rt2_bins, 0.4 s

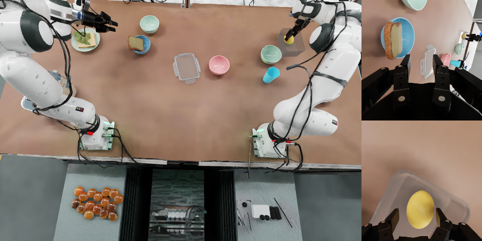R 692 -723 51, -2 1 -100, 57 -82 -2, 71. L 556 430 232, 21 -78 -58, 16 -56 81, 39. Camera -260 12 1116, 28 0 -96, 4 -100 1

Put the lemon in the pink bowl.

0 128 128 125 128 128 128 49 128 128 128 128 128 128 145
